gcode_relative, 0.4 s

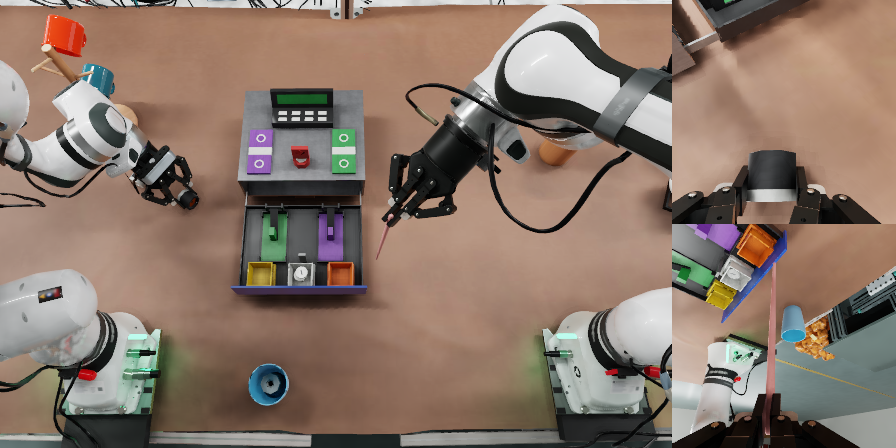R 158 -61 385, -49 59 -64, -77 -64 0, 7. L 357 408 20, -30 -44 -85, -82 57 0, 40. Camera -99 22 1033, 36 1 -93, 0 -100 -1

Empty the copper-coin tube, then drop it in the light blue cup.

T1 G91 G1 X0.0 Y0.0 Z0.0 A0.0 B0.0 C0.0 S0.0
T2 G91 G1 X-0.1 Y-0.1 Z0.1 A0.0 B0.0 C0.0 S0.0
